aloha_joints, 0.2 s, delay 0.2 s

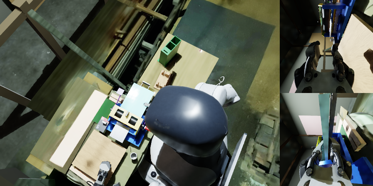R joints -115 -55 47 -107 -4 -28 -52, 272 -157 144, 100 5 0, 0 -3 -100, 13. L joints 81 -36 -56 -66 115 42 83, 289 266 161, 18 -98 0, 0 0 -100, 34. Camera 150 125 1337, 15 -27 -95, -87 -50 0
[1.419, -0.630, -0.978, -1.160, 2.010, 0.729, 1.444, 0.29, -2.008, -0.953, 0.822, -1.876, -0.070, -0.492, -0.906, 0.11]

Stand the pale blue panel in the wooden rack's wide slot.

[1.434, -0.626, -0.976, -1.180, 1.991, 0.684, 1.408, 0.30, -2.074, -0.841, 0.878, -2.001, -0.089, -0.396, -0.934, 0.00]
